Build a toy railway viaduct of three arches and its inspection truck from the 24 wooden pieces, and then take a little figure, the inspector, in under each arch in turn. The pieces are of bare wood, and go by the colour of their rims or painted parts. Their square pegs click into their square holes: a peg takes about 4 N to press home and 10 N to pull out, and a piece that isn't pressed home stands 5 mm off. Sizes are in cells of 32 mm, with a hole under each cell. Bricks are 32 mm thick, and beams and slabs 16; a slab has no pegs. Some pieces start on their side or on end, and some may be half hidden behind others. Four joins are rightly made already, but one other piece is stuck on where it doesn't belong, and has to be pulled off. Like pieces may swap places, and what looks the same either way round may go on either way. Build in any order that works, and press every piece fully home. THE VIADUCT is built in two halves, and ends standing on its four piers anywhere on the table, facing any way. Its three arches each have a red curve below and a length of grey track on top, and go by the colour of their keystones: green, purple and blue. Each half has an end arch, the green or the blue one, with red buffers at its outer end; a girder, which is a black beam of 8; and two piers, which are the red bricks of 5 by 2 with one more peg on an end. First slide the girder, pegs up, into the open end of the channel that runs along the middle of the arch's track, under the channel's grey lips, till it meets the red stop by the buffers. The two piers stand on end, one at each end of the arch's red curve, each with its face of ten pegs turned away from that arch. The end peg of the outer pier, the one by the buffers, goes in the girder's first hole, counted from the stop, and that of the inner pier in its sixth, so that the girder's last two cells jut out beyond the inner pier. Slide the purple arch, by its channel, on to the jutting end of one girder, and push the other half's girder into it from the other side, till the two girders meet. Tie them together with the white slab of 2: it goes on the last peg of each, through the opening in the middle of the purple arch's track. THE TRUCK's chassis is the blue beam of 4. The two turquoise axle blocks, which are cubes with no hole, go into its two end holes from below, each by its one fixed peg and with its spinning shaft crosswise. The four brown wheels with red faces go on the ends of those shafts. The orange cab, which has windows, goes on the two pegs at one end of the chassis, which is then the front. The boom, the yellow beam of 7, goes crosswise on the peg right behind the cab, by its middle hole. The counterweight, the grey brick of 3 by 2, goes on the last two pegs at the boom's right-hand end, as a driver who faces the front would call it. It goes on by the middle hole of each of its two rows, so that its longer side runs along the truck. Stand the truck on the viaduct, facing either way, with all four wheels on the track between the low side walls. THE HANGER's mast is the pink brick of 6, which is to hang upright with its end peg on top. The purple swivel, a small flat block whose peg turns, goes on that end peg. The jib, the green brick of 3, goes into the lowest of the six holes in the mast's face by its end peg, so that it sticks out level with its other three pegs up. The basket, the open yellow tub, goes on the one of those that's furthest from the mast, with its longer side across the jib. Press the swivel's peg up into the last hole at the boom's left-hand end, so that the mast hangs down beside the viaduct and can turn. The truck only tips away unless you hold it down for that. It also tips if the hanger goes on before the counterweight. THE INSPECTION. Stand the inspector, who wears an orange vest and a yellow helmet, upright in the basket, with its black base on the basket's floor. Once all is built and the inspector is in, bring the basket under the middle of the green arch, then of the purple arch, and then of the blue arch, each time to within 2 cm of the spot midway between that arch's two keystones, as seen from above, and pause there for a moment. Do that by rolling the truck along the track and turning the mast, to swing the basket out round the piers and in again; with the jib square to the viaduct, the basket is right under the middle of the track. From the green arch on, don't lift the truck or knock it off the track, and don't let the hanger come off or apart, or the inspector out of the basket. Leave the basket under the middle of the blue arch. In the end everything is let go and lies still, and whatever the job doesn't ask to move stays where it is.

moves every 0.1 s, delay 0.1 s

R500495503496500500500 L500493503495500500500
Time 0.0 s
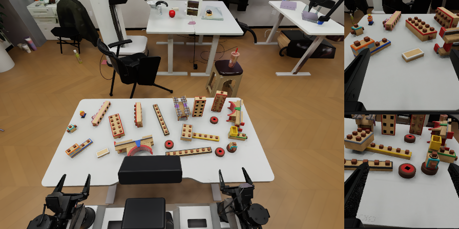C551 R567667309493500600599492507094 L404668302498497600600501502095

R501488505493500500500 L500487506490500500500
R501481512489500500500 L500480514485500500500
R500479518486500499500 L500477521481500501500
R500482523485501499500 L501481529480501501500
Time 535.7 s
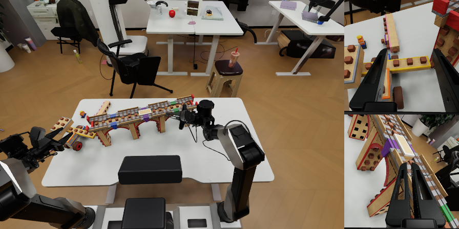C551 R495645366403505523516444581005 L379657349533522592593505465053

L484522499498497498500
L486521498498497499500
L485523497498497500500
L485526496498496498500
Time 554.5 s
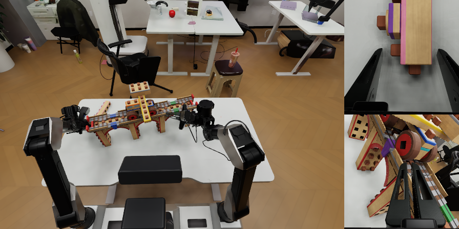C551 R495645366403505523516444581005 L383699391513572569598500482064

L501503506
L501504506
L501504506
L501502503500500500460
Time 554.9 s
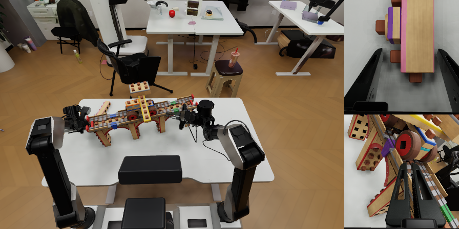C551 R495645366403505523516444581005 L383701393513571569598500482064

L500500502500500500460
L501500500500500500460
L500500501500500500460
L500500500500500500460
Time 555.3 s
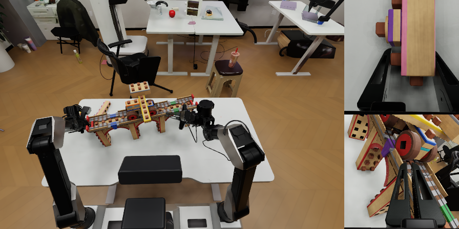C551 R495645366403505523516444581005 L383701394513571569598500482043

L500500500500500500460
hold
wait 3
R500494492498501503540 L500491500
R500488485495502505540 L500482501
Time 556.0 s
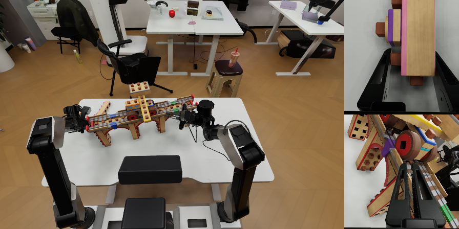C551 R495644366403505524517445581012 L383701394513571569598500482043

R500485477494502506534 L500470503
R500482475493503507515 L499459506
R499487478494502506506 L499460508503500501490
R498490481495501505500 L500460508505502500490
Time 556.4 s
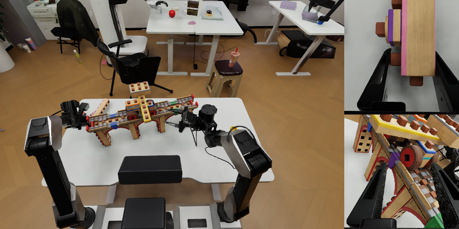C551 R495638358404498528525456586053 L383690394513573567598499482043

R498492484494502505500 L501460507505503499490
R497493484493503505500 L500456508506503498490
R498494488497501503500 L499467507505502499490
R497496489497501503500 L498468505506502499490
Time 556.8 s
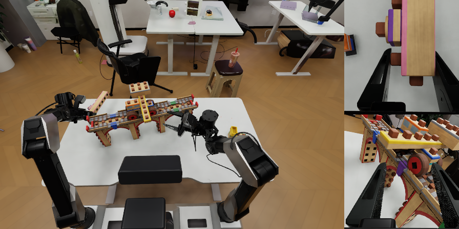C551 R495635353405496531530464588053 L384679396516570570598498479043

R496497491494502505500 L500464503506504498490
R494498488493502506500 L500456504508505498490
R496498492496501503500 L499465504507503499490
R495500492496501503500 L500467502507502499490
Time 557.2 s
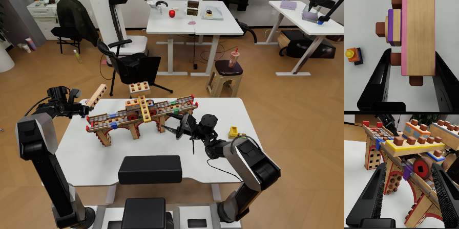C551 R493634350406493534535474590053 L385666397522564574597497474043

R494499493494502505500 L503465500506504498490
R491500491493502505500 L504456499508505498490
R494500494496501503500 L501466501507503499490
R494499494496501503500 L503468498507503499490
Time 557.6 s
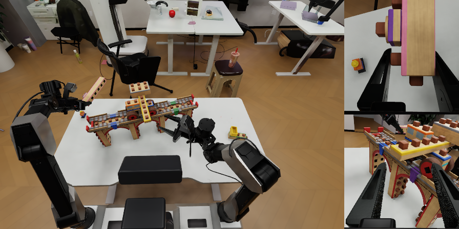C551 R491634348408490538539483591053 L386654397527559576595497469043

R494500495494502504500 L506466495507504497490
R491500492493502505500 L508458493508505497490
R494500494495501503500 L504467496507503499490
R494501494496501503500 L507470493507503499490
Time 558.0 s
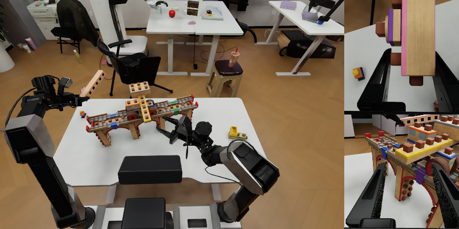C551 R489634346410489542542492590053 L389645396533553578593495464043

R493500495494502505500 L511470488506504498490
R490501492493502505500 L514462485508505497490
R494502495496501503500 L510471490507504499490
R494502494495500503500 L512476487507503499490
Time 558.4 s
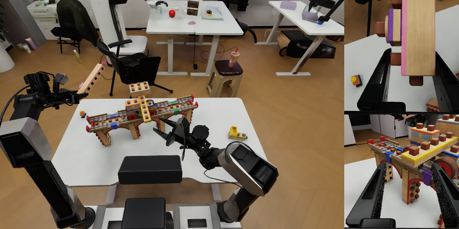C551 R486634344412487545545502589053 L393635392538546580591495459043

R493503496493502504500 L518477482507504498490
R490503493493502504500 L524473476508506497490
R493503495495501502500 L516477484507504498490
R493502495495501503500 L516484483506504499490
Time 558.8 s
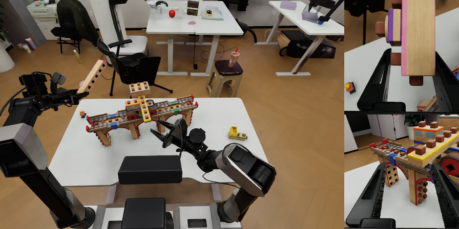C551 R483634342414487549547512587053 L401626385544538581589497454043

R492502496493502504500 L521487478506505498490
R490503493493502505500 L527487472507506497490
R493502495496501503500 L518486481507504498490
R493502495496501503500 L518490480506504499490
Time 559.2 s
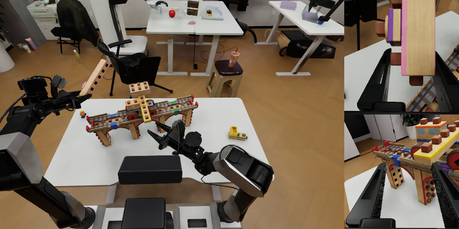C551 R481635341416487553549522584053 L409622377550531581586497449043

R492502496493503504500 L522494477506504498490
R489502494492502504500 L528496471506505497490
R492501495496500502500 L518493479506504499490
R492501496496501503500 L518496480506504499490
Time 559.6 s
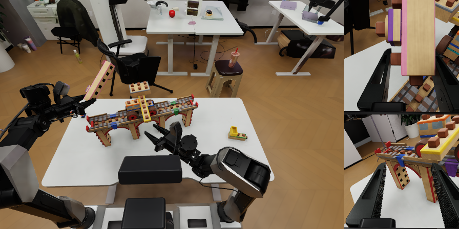C551 R478636340418488557551531580053 L416622371554526580583498445043

R491502497494503505500 L522500477507505498490
R487501495493502505500 L528504471507506497490
R491500496496501503500 L518500480505504498490
R489500497496501503500 L517505481506504499490
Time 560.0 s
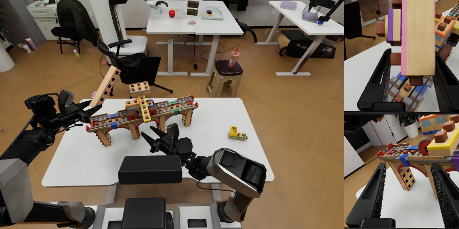C551 R475636338421488560552540575053 L425623363559519578580499440043

R486501499493502505500 L520510480507504498490
R483501498492502505500 L524515475506505497490
R477501499492503505500 L521519478507505497490
R473500500492503506500 L518522482508506497490
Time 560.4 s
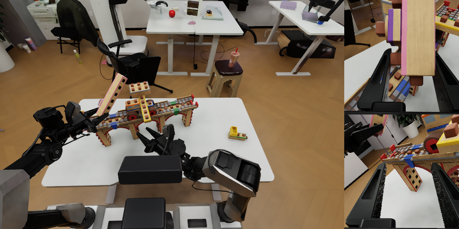C551 R469636338425490566552553567053 L433629355564509576576503435043

R478501499494501505500 L513520487505504498490
R480501500495502504500 L509519492503503499490
R480500502494502504500 L507514494504503499490
R479500501495501504500 L506513495503502498490
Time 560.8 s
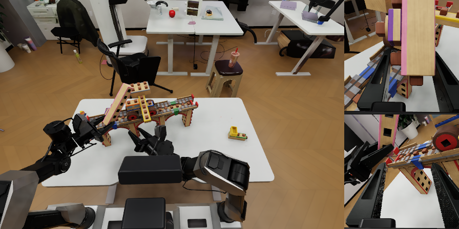C551 R462637338428491569551561561053 L437636351567504574574505432043

R483500502496501503500 L505511496503502498490
R488501501498501502500 L504507497503502499490
R491500501499501502500 L503506498
R492500502 L503505498
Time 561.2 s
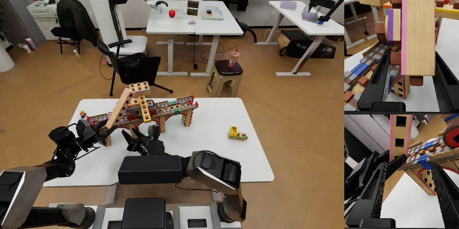C551 R456637339429492570549565557053 L439641350569501572572505431043

R492500503498500501500 L503504498502501499490
R493500503 L502504498503501499490
R493499503499501501500 L502505498503501499490
R493500503 L502505498
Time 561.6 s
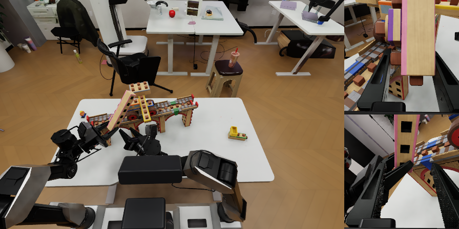C551 R453637340430492571549567556053 L440643349570498572572506430043

R495501501 L502502498
L501499499
L500496500
L500496500
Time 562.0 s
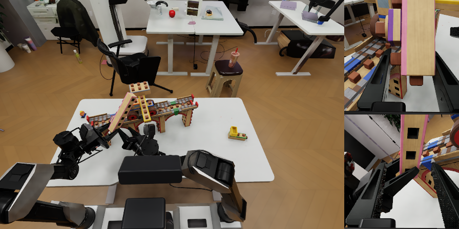C551 R452637340430492571549567555053 L440645349570499571571505430043

L500497500
L500496500
L500497500
L500498500
hold
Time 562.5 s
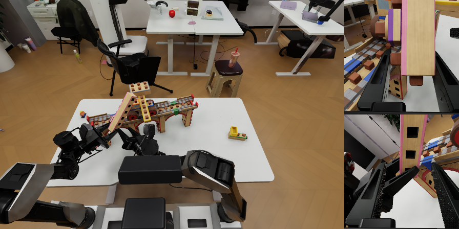C551 R452637340430492571549568555053 L440644349570498571571506430043

hold
hold
R496501505499499501500
R492502510
R488503515
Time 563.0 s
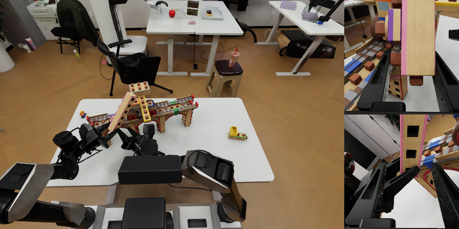C551 R450637341430492570548568555053 L441644349570498571571506430043

R488503517
R491502514499500500500
R493500511
R494498510
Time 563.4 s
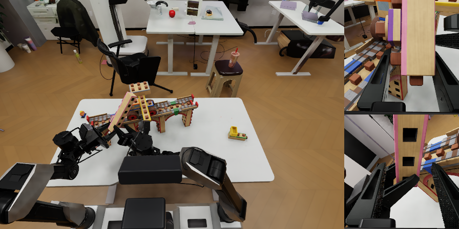C551 R446638345429493570548569555053 L441644349570498571571506430043

R494498509
R495499508
R497499506
R497499506
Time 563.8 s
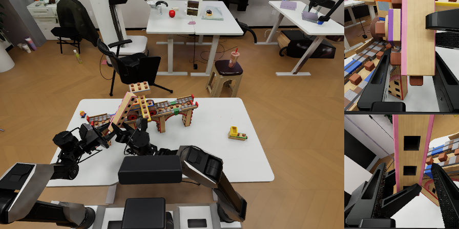C551 R443637348429493570548569555053 L441644349570498571571506430043

R496500507
R497500507
R499500505500500500460
R501499503500500500460
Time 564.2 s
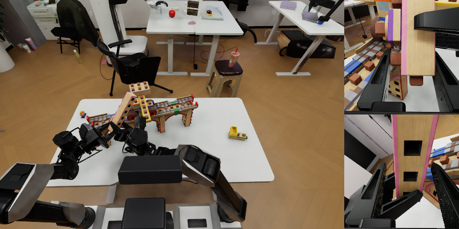C551 R442638349429493570548569555046 L441644349570498571571506430043

R501499502500500500461
R501499502500500500470
R501500501500500500470
R501500501500500500470
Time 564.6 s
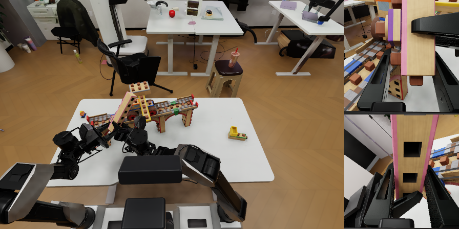C551 R441637350429493570547569555031 L440644349570498571571506430043

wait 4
L500500500500501500514
L500500500500501500513
L500500500500501500510
R499498499 L499503500
R499497499 L499503500
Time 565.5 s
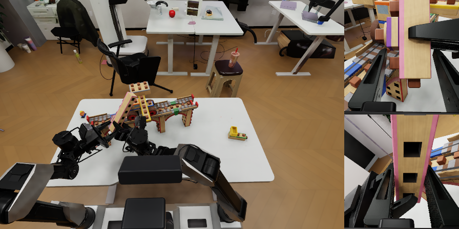C551 R442638351429494571548569554031 L441643349571497571571507429054

R499497499 L500503500
R499498499 L494502495
R500498499 L488501489
L480499482
L476499477
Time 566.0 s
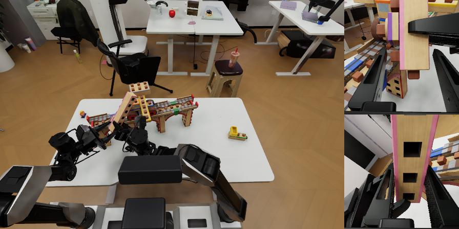C551 R442638351429494570548569554031 L438643346572497570570507429054

R506502497503498499490 L478496472
R513505493504497496490 L482493469
R514508495503498496490 L488492474
R519508492504496495490 L497493473500503500500
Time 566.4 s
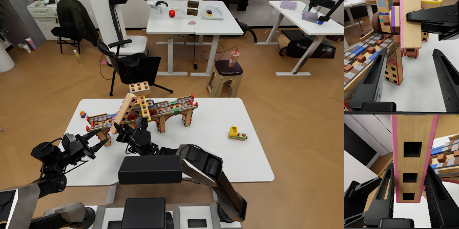C551 R444639348427493568547566558031 L431641335572497570570507429054

R523509487507494494490 L504495468499508500500
R524507488506495494490 L505495471500508500500
R525504484505494495490 L510495479499510500500
R527500479506491496490 L518496483498513500500
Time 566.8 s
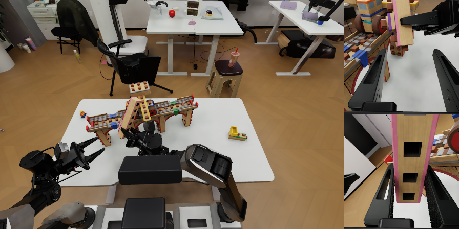C551 R453641343420492559546556569031 L434639323580498560560505420054

R523497483505493497490 L515497489499511500500
R523497484505494497490 L518497492499512500500
R525496479506491497490 L523497495497515500500
R522495483504493498490 L520498496497513500500
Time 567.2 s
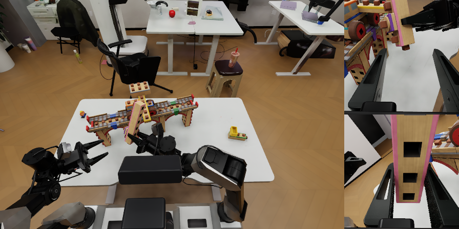C551 R460640336413491549539550578031 L440638320588499548548504412054

R525496485505494498490 L521498496497513501500
R528498481508491496490 L526498494497515501500
R524499487506494497490 L521497495498512500500
R525499489507496497490 L523499494497513501500
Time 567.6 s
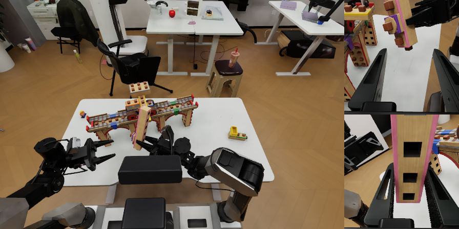C551 R471638328407490537530541586031 L449637318595501530530500405054

R530502486510494495490 L529498491497516501500
R524502491506497496490 L522498493498512501500
R524501493506498497490 L524498495498512501500
R527502488509495495490 L532497496497514501500
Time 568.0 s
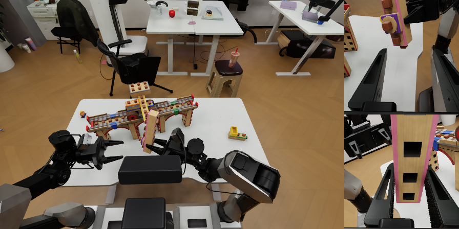C551 R479637324405490529525530592031 L458636316599502515515498401054

R525502491507497496490 L529498497498513501500
R523499492506497497490 L529500499498510501500
R521501490505496497490 L530500500498509501500
R521499491505497497490 L529500500499508501500
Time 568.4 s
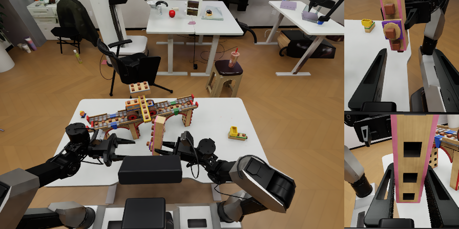C551 R489637319402492520518518597031 L470635315600504497497496400054

R517500492504498497490 L523500501499506501500
R512501496502499498490 L515500500499504501500
R510501496502499499490 L512501500499503501500
R510502495502499498490 L511501499
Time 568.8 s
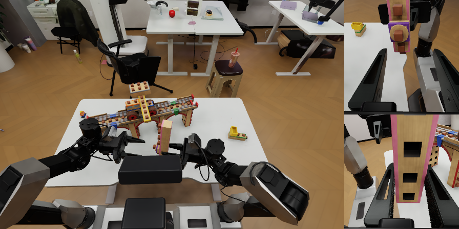C551 R494636317402493516515512598031 L477635316599504491491495401054

R510501495502499498490 L511501499
R508500496502499499490 L509501498500502500500
R507501497501499499490 L508500499
R507502497501499499490 L508501500
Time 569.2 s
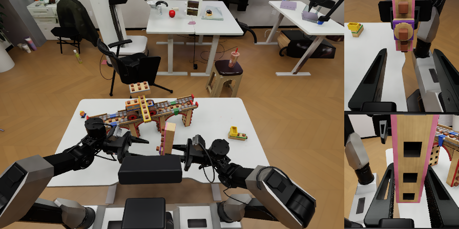C551 R497636315401494514513509599031 L480635316599505490490495401054

R507502497501499499490 L508500499
R506502497 L507500499500501500500
R503502499 L504500499
R501502500 L502501500
